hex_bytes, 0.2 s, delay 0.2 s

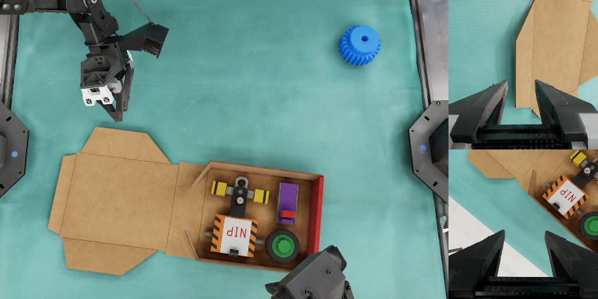R 59 558 -82, -53 80 28, 77 31 55, 43. L -176 716 233, 16 76 -62, -7 -62 -78, 29. Camera 786, 2 98 22, 100 -2 0

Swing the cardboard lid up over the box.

7F279B7EF7C88258A75818008008008008008008BA
